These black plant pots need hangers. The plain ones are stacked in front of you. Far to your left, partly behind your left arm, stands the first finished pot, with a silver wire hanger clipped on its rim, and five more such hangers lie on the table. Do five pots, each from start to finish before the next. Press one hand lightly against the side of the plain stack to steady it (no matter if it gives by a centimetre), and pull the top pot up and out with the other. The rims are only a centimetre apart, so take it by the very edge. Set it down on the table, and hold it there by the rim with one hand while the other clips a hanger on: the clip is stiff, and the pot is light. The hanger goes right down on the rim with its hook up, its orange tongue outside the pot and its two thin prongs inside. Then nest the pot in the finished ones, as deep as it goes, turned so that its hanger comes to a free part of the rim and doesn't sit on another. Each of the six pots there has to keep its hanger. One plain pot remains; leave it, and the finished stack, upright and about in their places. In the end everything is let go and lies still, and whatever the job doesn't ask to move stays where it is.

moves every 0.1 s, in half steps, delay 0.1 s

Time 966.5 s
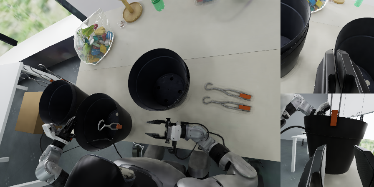C560 R435641261409461511517489598034e509648226 L356626273516542589597477493003e368629203

R535510505497502490500 L470416484518482496497e494462487
R543516506496502488500 L463404479520480495497e495448480
R533508504497502492500 L474420485520486497497
R533508506497502492500 L472412490524486499497
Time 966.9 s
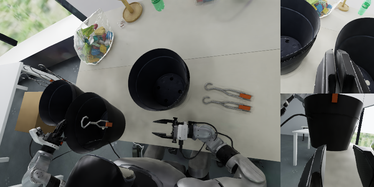C560 R441643261406467512516490598034e513644224 L351617269509540591596473502003e367622201

R538512509496504488500 L468410486522482499497
R546514510496504488500 L461402479522478497497e504448483
R534510510497504492500 L469422482522482497497e509458477
R536512511497504490500 L466416486524480499497
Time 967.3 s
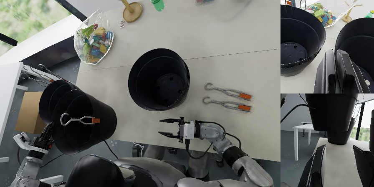C560 R447645262405473513516491598034e516641223 L347607265501535594595470510003e367615200

R540512515496504488500 L462406489526478499497
R549514518496504486500 L454398486524474499497
R536510515499504490500 L464418489522480499497
R539510519498504488500 L457424492522478501497
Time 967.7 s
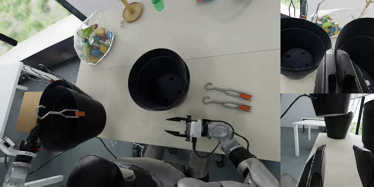C560 R452647263403478514516493598034e518638223 L341596263490530595592468520003e368608198

R543510522498504486500 L447422493522472501497
R548510526498504484500 L439418494522468501497
R550508530498504484500 L431426497524466501497
R555508533498504482500 L422434502522462501497
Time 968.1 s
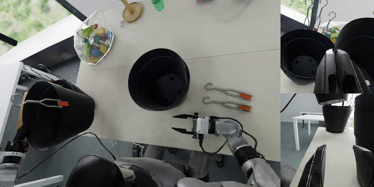C560 R459649266402485514516493599034e520635223 L333588262476526594588465532003e368602200

R551506532496506484500 L428446504521466503497
R551504536496506484500 L424456506519464504497
R552502540496506482500 L416468507517462504497
R547500538498506484500 L424476506515464504497e481508541
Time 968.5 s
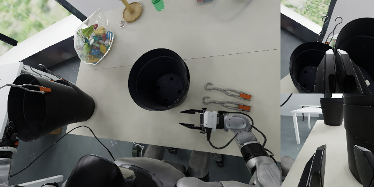C560 R466650270401494515515494599034e521632225 L322583264459521589581464546003e366600204

R548498540496506482500 L422494502511462505497e479522541
R548494544496506482500 L422508502507458505497
R544494541498506484500e500492514 L431514499503462504497
R542494541496508484500 L444530501498466502497
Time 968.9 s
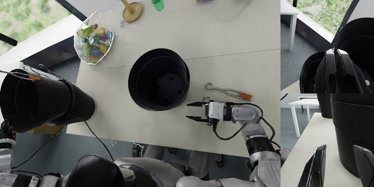C560 R472650276401503515515495599034e521629228 L311585265442520579570462560003e363603210

R540490543498506484500 L454542504496468503497
R540492543498506482500 L461550507494468503497e489546524
R536490544498506484500 L470558504492470501497e493550521
R534492542496506484500 L480562503488472500497
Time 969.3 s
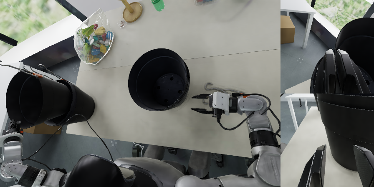C560 R477649283402512516516496599034e520628232 L304595266430525567558465573003e362609213

R532490544496506484500 L486570502484474498497
R528496531496506486500 L493542505492482499497
R524496531496506486500 L499540508496486499497
R520494532496504488500 L503540508498488498497
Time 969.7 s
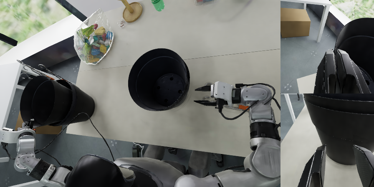C560 R480647289403519517516497599034e519626237 L302609266423535554547473584003e362616214

R519492536496506488500 L503548506497486496497e502544516
R520496530497506490500 L503536508500488498497e502540518
R513498524497506490500 L501526506500492502497
R505498524499504492500 L498520500499494504497
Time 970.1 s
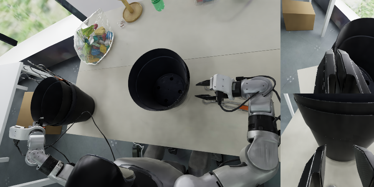C560 R481647293404525517517498599034e517625241 L303620266423541548541474587003e362623216

R501498520499504492500 L498510502505496505497
R501496520499504494500 L499506504504496503497
R504496516499506496500 L499502504504496503497
R504496516501506496500 L496500503504496503497
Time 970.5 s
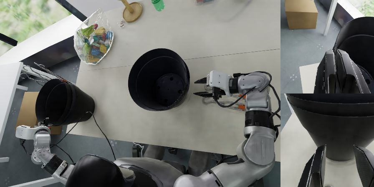C560 R480647295405528515516500599034e516624243 L303625266422542547540476588003e363626215

R504496516501504496500 L496500503504496503497
R504494516501504496500 L496502501504496503497
R504494516 L498504500504496503497
R508494511501504496500 L498504500
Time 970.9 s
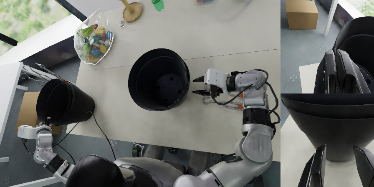C560 R479647297406529516517500599034e515624245 L303626267421541546540476589003e364627215

R509494509
R509494507
R509494507
R509492509
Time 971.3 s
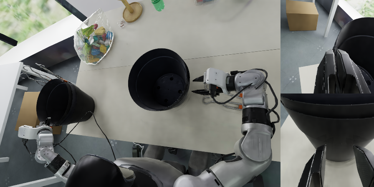C560 R479648297406530516516500599034e515624245 L303626267420539546539476589003e364628215

R509494507
R507496505
R502496502
hold
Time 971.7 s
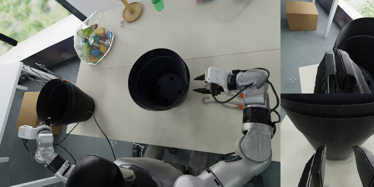C560 R480647298407531518518499598034e514624245 L303626267420539546539476589003e364628215

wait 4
L498500500502498498514
L498500500502498498514
L496496499504498499511
L494482501508496503500
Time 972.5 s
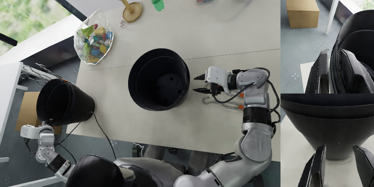C560 R480647298407531518518499598034e514624245 L304629267422543545539478589015e364628215

L496482501506498503500
L498486500
L498490500
L507470505502504502500
